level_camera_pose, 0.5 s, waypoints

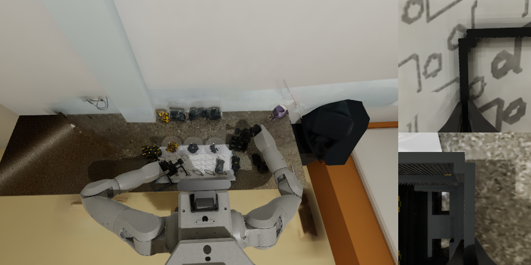R 325 1374 603, -42 90 9, 20 0 98, 7. L -185 1450 373, 22 96 15, 54 1 -84, 5. Camera 1465, 0 90 43, 100 0 0
R581844401458590509520500598007 L454862343522596515554501416005

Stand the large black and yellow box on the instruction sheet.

R580828400458590509520500598000 L458856345523596515554501416000
